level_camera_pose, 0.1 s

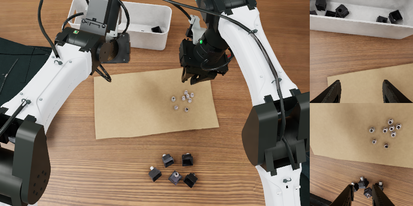R 64 757 412, -35 93 -14, 94 35 -1, 22. L -113 761 500, 9 83 54, 100 -7 -5, 44. Camera 910, -2 91 42, 100 2 0
R516689353465593486594535499022 L472690375509583554600493495044

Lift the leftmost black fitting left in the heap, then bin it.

R519679347448584485585552495023 L475687364507588547599488508044
